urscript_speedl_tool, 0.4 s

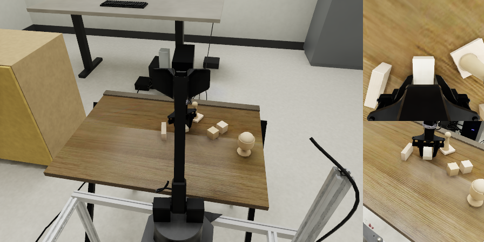R 4 544 662, 0 100 1, 91 0 42, 30. Camera 562, 0 62 78, 100 0 0

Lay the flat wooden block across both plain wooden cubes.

speedl(in_tool([-0.008, -0.003, -0.011, 0.01, -0.02, 0.00]), a=5)
rq_move(163)
